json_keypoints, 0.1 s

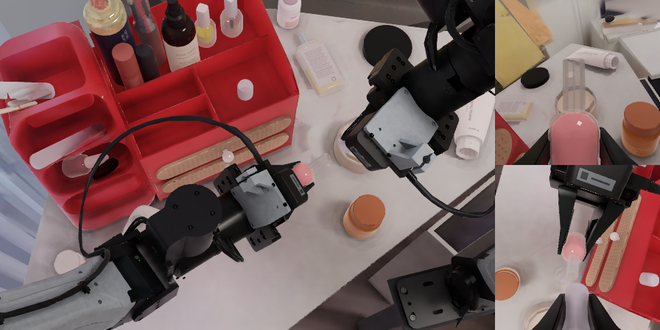R 170 -151 254, -1 58 -81, 76 53 37, 16. L 172 -91 154, 36 -90 -24, -93 -32 -19, 28. Camera -39 24 829, 34 -8 -94, -23 -97 0
{"right": {"points": [171.2, -221.4, 351.9, 155.8, -160.9, 247.8, 183.4, -141.8, 261.1]}, "left": {"points": [129.0, 17.5, 183.3, 149.3, -98.5, 149.8, 194.3, -83.1, 158.9]}}

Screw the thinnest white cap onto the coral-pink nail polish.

{"right": {"points": [167.7, -222.1, 356.5, 160.0, -155.6, 256.5, 175.2, -145.1, 264.3]}, "left": {"points": [130.2, 23.4, 194.4, 157.6, -92.1, 174.3, 176.5, -86.6, 179.0]}}
